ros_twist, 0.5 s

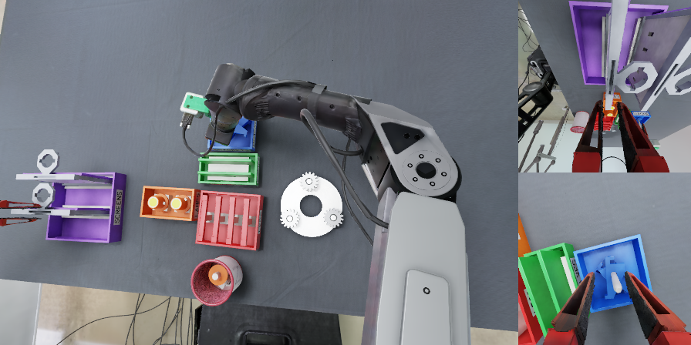R 490 -12 64, 8 34 -94, 95 -32 -3, 39. L 289 354 184, 2 -27 -96, 100 0 2, 18. Camera 297 -210 676, 13 19 -97, 1 -98 -19

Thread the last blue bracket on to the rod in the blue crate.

right_twist: {linear: {x: 0.002, y: -0.048, z: 0.090}, angular: {x: 0.00, y: -0.02, z: 0.00}}
right_gripper: {position: 0.038}
left_twist: {linear: {x: 0.000, y: 0.000, z: 0.000}, angular: {x: 0.00, y: 0.00, z: 0.00}}
left_gripper: {position: 0.018}
